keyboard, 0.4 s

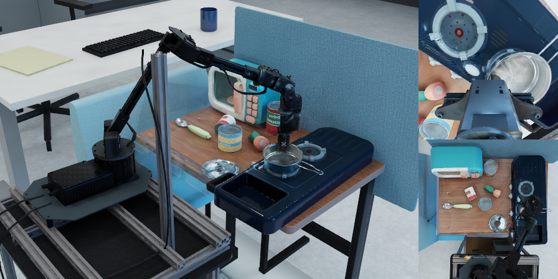R 183 609 1088, 2 100 -1, -12 0 -99, 8. Camera 693, 0 48 88, 100 0 0

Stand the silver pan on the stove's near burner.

> d2 x8
